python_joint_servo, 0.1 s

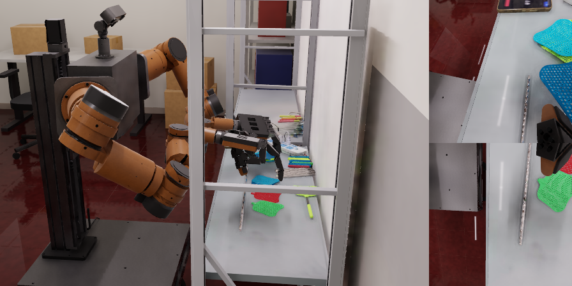R joints 148 -94 12 79 -28 -106 -102, 487 -158 143, -1 0 -100, -77 64 1, 112, tips -94 -58 161, -150 -178 145, -125 -198 142, -37 -90 43, -19 -109 35. L joints -123 -95 -39 72 -124 95 -68, 506 236 64, -9 15 -99, 60 80 6, 84, tips -91 64 156, -133 161 150, -102 173 150, -37 90 43, -19 109 34. Camera 508 -1777 851, -9 93 -34, 100 10 0
right.servo_j([2.579, -1.647, 0.215, 1.384, -0.483, -1.856, -1.773])
right.gripper.move(0.112)
right.move_thumb(-0.094, -0.058, 0.161)
right.move_index(-0.150, -0.178, 0.145)
right.move_middle(-0.125, -0.198, 0.142)
right.move_ring(-0.037, -0.090, 0.043)
right.move_little(-0.019, -0.109, 0.035)
left.servo_j([-2.139, -1.657, -0.679, 1.250, -2.165, 1.649, -1.179])
left.gripper.move(0.084)
left.move_thumb(-0.091, 0.064, 0.156)
left.move_index(-0.133, 0.161, 0.150)
left.move_middle(-0.102, 0.173, 0.150)
left.move_ring(-0.037, 0.090, 0.043)
left.move_little(-0.019, 0.109, 0.034)

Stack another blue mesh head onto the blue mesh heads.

right.move_middle(-0.126, -0.199, 0.142)
left.servo_j([-2.163, -1.681, -0.628, 1.221, -2.182, 1.552, -1.142])
left.gripper.move(0.082)
left.move_thumb(-0.090, 0.064, 0.157)
left.move_index(-0.133, 0.160, 0.150)
